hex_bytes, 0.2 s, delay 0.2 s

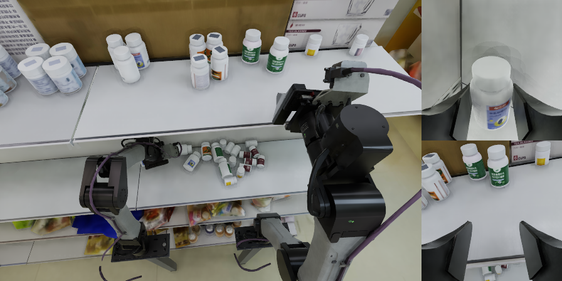R 179 340 349, -2 -3 100, 99 13 3, 63. L -283 877 510, 8 90 42, 27 39 -88, 49. Camera 911, -1 82 57, 100 1 0

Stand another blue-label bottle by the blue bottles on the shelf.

76C8227277FC7B485B44F82280070B84A82C7E4EA3
